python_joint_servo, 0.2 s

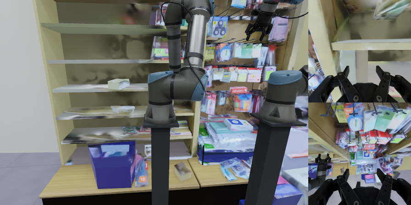R joints -73 -54 -112 -77 84 14, 371 -352 1025, 48 1 -88, 0 -100 0, 88. L joints -110 -116 -134 -100 -111 4, 538 53 734, 99 3 14, -3 100 1, 87. Camera -716 333 887, 97 -2 -25, -2 -100 0
right.servo_j([-1.282, -0.939, -1.958, -1.349, 1.463, 0.249])
right.gripper.move(0.088)
left.servo_j([-1.920, -2.031, -2.331, -1.744, -1.933, 0.079])
left.gripper.move(0.087)

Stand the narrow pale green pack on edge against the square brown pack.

left.servo_j([-1.929, -2.017, -2.338, -1.748, -1.952, 0.082])
left.gripper.move(0.088)
